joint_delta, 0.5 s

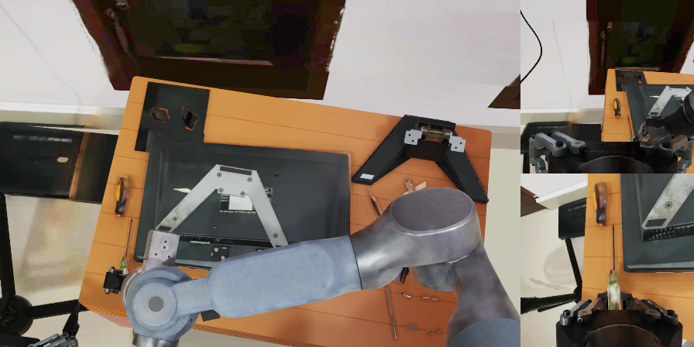R joints -5 89 -67 91 135 23 63, 333 244 31, 27 35 -90, -22 -89 -41, 18. L joints 112 -78 -72 -136 -19 34 40, 292 327 188, 78 -22 -59, -25 -97 4, 103. Camera 153 29 1135, 29 -3 -96, -12 -99 0

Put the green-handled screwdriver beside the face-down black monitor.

R487506497478495494485494
